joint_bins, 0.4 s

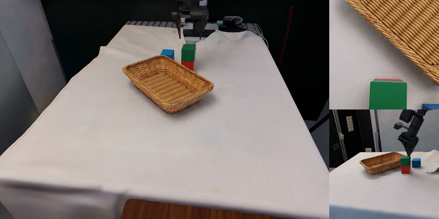R joints -5 88 67 -41 -2 -1, 337 -25 128, 47 -1 -88, -6 -100 -1, 74. Camera 1209 17 453, -77 -14 -62, -15 99 -3

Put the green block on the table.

129 140 119 151 129 129 254
